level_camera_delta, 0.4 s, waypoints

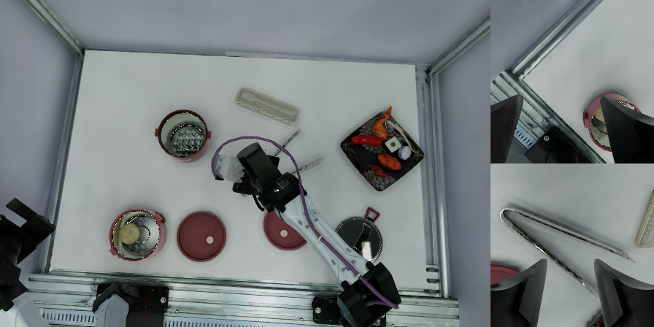R 42 894 167, -27 89 37, 23 -31 92, 56. L -490 753 2, -43 77 47, 73 0 68, 89. Camera 1009, 0 98 21, 100 0 0

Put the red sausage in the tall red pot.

R665498559489506482499 L500500500500500500501
